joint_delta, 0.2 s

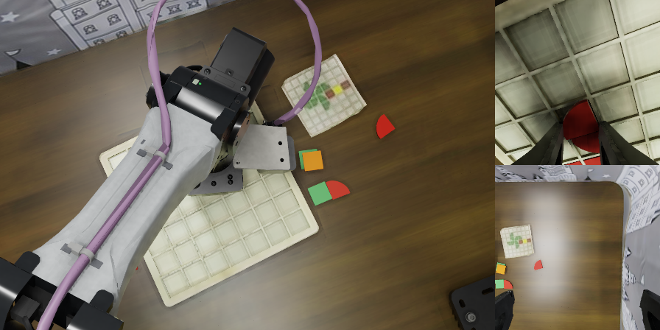R joints -13 76 90 -80 -7 -11, 272 -354 302, 42 2 -90, -1 -100 -3, 90. L joints -47 131 98 -58 0 58, 289 -3 22, -1 2 -100, -96 27 1, 25. Camera 151 4 757, 16 -6 -99, -36 -93 0

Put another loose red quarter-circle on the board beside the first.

L500500500500500500513
